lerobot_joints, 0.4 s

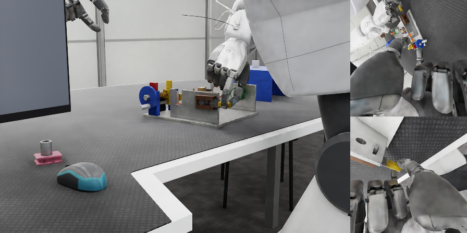R joints 110 -11 -51 111 -118 -13 -5, 232 52 61, 11 7 -99, -1 -100 -7, 10, tips -46 -88 191, -46 -107 193, -28 -79 94, -8 -80 88, 11 -86 81. L joints 145 -70 -60 90 -58 39 9, 413 305 265, -44 -49 -75, 87 -1 -50, 24, tips -48 82 190, -47 115 190, -26 85 90, -5 87 85, 13 92 75. Camera -397 926 251, 67 -72 -20, -73 -68 0
{"right_j1.pos": 109.6, "right_j2.pos": -11.3, "right_j3.pos": -51.0, "right_j4.pos": 111.4, "right_j5.pos": -118.4, "right_j6.pos": -13.1, "right_j7.pos": -4.5, "right_grip.pos": 11, "right_thumb_x.pos": -46.4, "right_thumb_y.pos": -87.8, "right_thumb_z.pos": 191.5, "right_index_x.pos": -46.4, "right_index_y.pos": -106.6, "right_index_z.pos": 193.1, "right_middle_x.pos": -28.1, "right_middle_y.pos": -78.8, "right_middle_z.pos": 94.2, "right_ring_x.pos": -7.5, "right_ring_y.pos": -80.3, "right_ring_z.pos": 88.3, "right_little_x.pos": 11.3, "right_little_y.pos": -86.3, "right_little_z.pos": 80.9, "left_j1.pos": 144.9, "left_j2.pos": -70.5, "left_j3.pos": -59.7, "left_j4.pos": 89.6, "left_j5.pos": -58.2, "left_j6.pos": 38.8, "left_j7.pos": 8.7, "left_grip.pos": 25, "left_thumb_x.pos": -48.4, "left_thumb_y.pos": 82.1, "left_thumb_z.pos": 189.6, "left_index_x.pos": -47.2, "left_index_y.pos": 115.5, "left_index_z.pos": 190.5, "left_middle_x.pos": -26.5, "left_middle_y.pos": 84.6, "left_middle_z.pos": 90.3, "left_ring_x.pos": -5.0, "left_ring_y.pos": 87.1, "left_ring_z.pos": 84.7, "left_little_x.pos": 12.7, "left_little_y.pos": 92.3, "left_little_z.pos": 75.1}

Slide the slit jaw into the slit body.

{"right_j1.pos": 109.6, "right_j2.pos": -11.3, "right_j3.pos": -50.8, "right_j4.pos": 110.2, "right_j5.pos": -118.2, "right_j6.pos": -13.6, "right_j7.pos": -3.5, "right_grip.pos": 0, "right_thumb_x.pos": -46.5, "right_thumb_y.pos": -87.5, "right_thumb_z.pos": 191.6, "right_index_x.pos": -46.3, "right_index_y.pos": -106.4, "right_index_z.pos": 193.0, "right_middle_x.pos": -28.1, "right_middle_y.pos": -78.7, "right_middle_z.pos": 94.4, "right_ring_x.pos": -7.5, "right_ring_y.pos": -80.3, "right_ring_z.pos": 88.3, "right_little_x.pos": 11.3, "right_little_y.pos": -86.3, "right_little_z.pos": 80.9, "left_j1.pos": 144.9, "left_j2.pos": -70.5, "left_j3.pos": -59.7, "left_j4.pos": 89.6, "left_j5.pos": -58.2, "left_j6.pos": 38.8, "left_j7.pos": 8.7, "left_grip.pos": 28, "left_thumb_x.pos": -48.0, "left_thumb_y.pos": 82.9, "left_thumb_z.pos": 189.3, "left_index_x.pos": -46.8, "left_index_y.pos": 114.6, "left_index_z.pos": 190.2, "left_middle_x.pos": -26.5, "left_middle_y.pos": 84.6, "left_middle_z.pos": 90.3, "left_ring_x.pos": -5.0, "left_ring_y.pos": 87.1, "left_ring_z.pos": 84.7, "left_little_x.pos": 12.7, "left_little_y.pos": 92.3, "left_little_z.pos": 75.1}
